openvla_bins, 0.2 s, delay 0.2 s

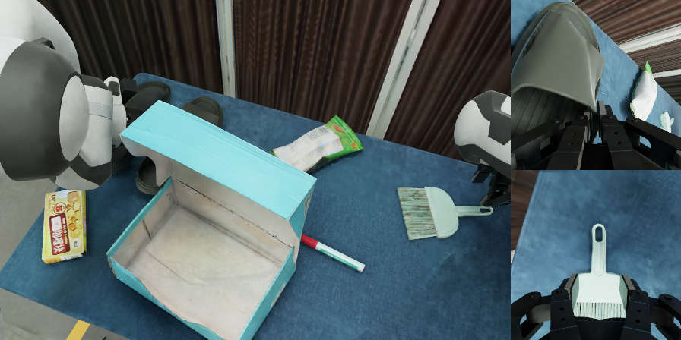R 434 35 876, 0 53 85, 4 84 -53, 42. L -143 -74 971, 76 7 65, 63 -33 -70, 6. Camera 859, 0 -54 -84

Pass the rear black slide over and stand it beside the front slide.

128 128 128 128 128 128 127 128 128 128 128 128 128 0
